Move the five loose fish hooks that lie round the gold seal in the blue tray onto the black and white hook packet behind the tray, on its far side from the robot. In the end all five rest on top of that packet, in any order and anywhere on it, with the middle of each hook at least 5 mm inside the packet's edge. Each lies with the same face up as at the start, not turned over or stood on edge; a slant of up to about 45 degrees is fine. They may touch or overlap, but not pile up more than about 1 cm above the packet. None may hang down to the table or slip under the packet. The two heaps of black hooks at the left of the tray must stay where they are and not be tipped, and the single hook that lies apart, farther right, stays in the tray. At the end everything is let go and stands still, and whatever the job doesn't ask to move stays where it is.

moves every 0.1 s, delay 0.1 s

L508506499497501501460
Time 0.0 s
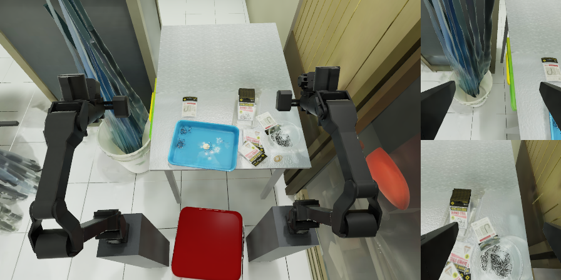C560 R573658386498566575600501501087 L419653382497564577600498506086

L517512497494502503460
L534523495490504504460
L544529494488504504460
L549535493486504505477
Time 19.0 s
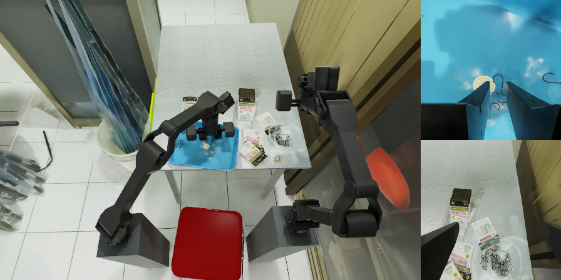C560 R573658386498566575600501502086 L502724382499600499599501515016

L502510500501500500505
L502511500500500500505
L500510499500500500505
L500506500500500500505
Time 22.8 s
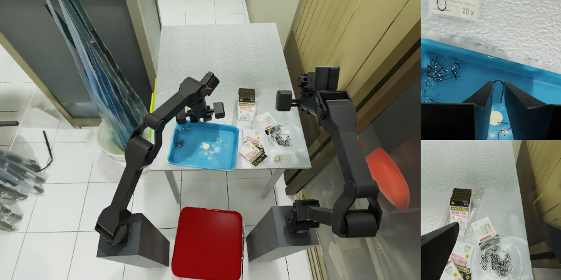C560 R573658386498566575600501502086 L493712402509598518598488515011

L478504546510499495500
L480511541508499496500
L487519529504500498500
L489522521
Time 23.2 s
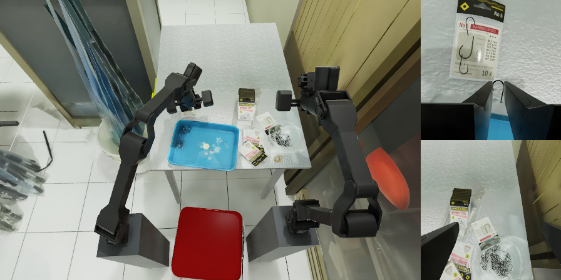C560 R573658386498566575600501502086 L484714420514594530597481515011

L495521511
L497520506500499501500
L499515503
L500510501
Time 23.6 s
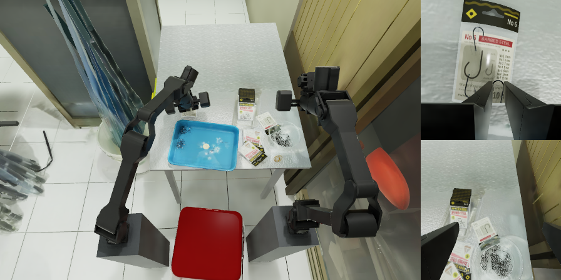C560 R573658386498566575600501502086 L482723424514594531597481515011

L500505500
L500502499
hold
hold
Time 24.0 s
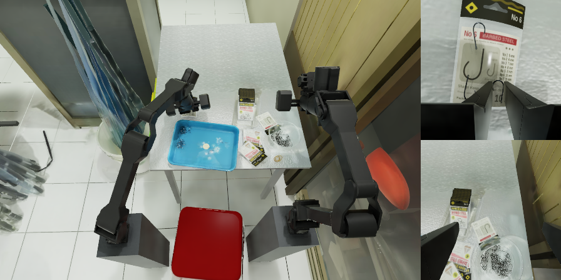C560 R573658386498566575600501502086 L482725424514594531597481515011

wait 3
L500500501500500499511
L500500500500500499511
L500498500500500500508
L500495500
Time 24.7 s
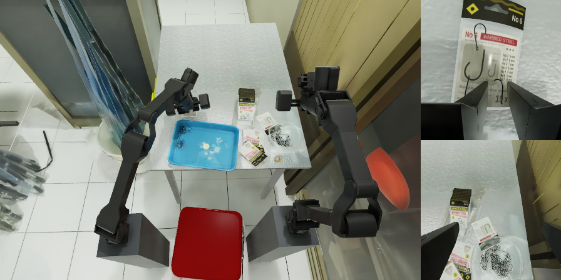C560 R573658386498566575600501502086 L481725424514594531597481515019

L502485499501501499500
L503477497502502499500
L511471477498503502500
L517471458493503504500
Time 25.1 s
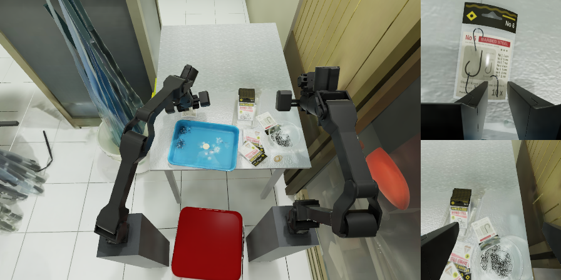C560 R573658386498566575600501502086 L482718422514594531597481514019

L522482445490503505500
L522494442488503506500
L523502441489504506500
L524504440491504505500
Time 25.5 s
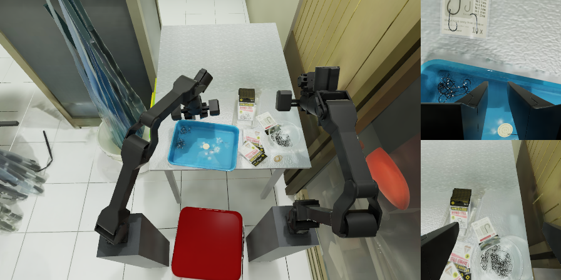C560 R573658386498566575600501502086 L491712401508598517599490511019

L524508442492503504500
L523512442492503504500
L517520456492503503500
L513524469493503503500
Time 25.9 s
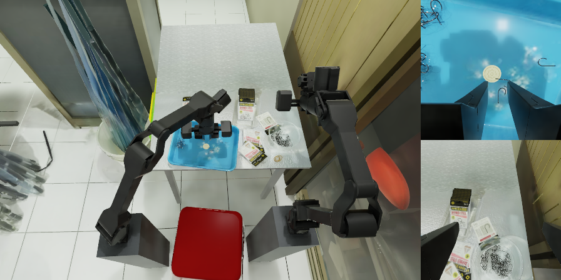C560 R573658386498566575600501502086 L500716378502600506600498507019

L505522486495503502500
L502516494496503502500
L501508499
L501502500
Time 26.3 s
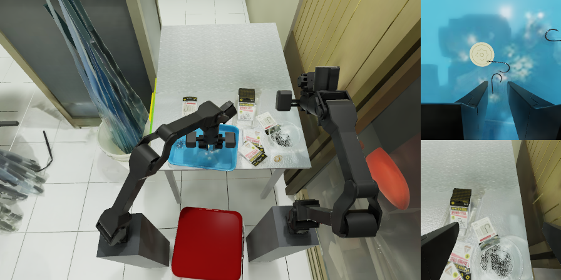C560 R573658386498566575600501502086 L503724372499600499600501503019

hold
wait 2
L501506500
L501510499
L500511499
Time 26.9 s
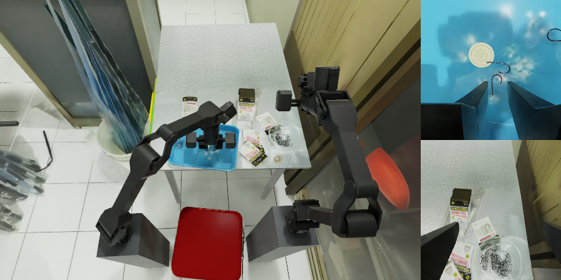C560 R573658386498566575600501502086 L503725372499600499600501503019

L500510499
L500507499
L500505500
L500503500
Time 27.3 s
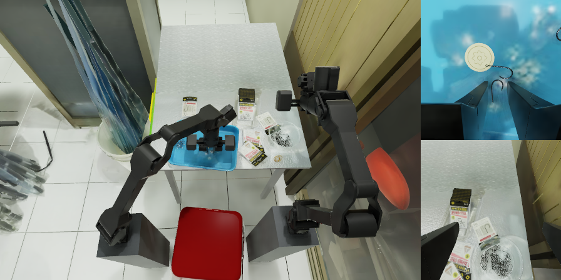C560 R573658386498566575600501502086 L503728372499600499600501503019

hold
L500502500500500500491
L500502500500500500491
L499502500500500500493
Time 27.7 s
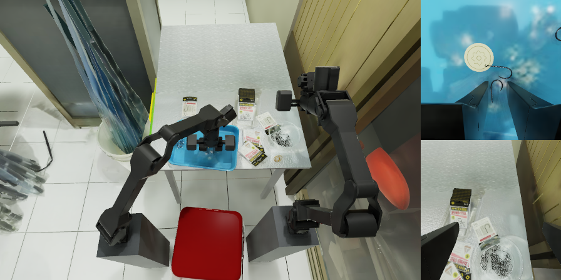C560 R573658386498566575600501502086 L503728372500600499600500503014

L499501499
L498498499
L499495500
L500488501
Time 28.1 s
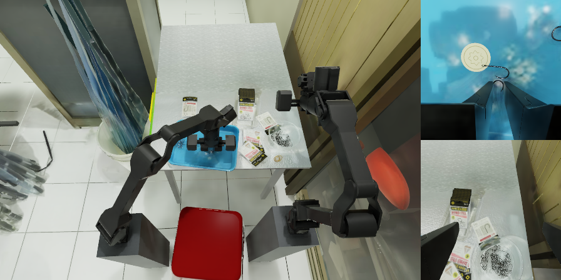C560 R573658386498566575600501502086 L504728372500600500600500503010

L501481501
L502486500
L502492501
L501498501
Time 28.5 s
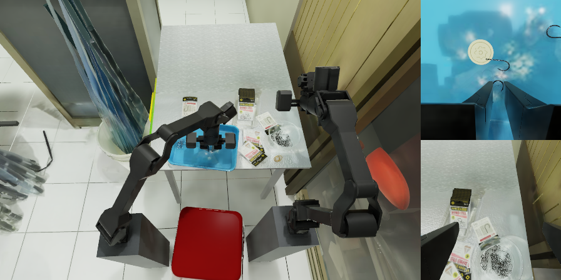C560 R573658386498566575600501502086 L503724371499600498600501503010

L501498501
L501498501
hold
hold
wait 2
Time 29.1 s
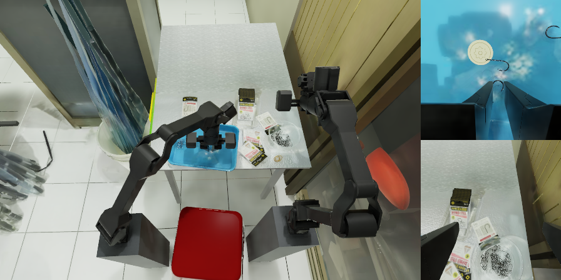C560 R573658386498566575600501502086 L503724371500600499600500503010

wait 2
L499490503502499499500
L498481506503498499500
L490475524505498498500
L481475541507498497500
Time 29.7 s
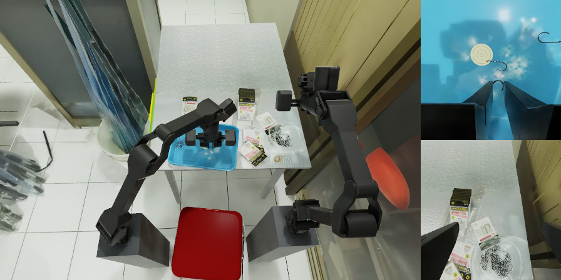C560 R573658386498566575600501502086 L503720373501600501600499504010

L476483552508498497500
L475490553507498497500
L475496553507497497500
L475497554509497496500
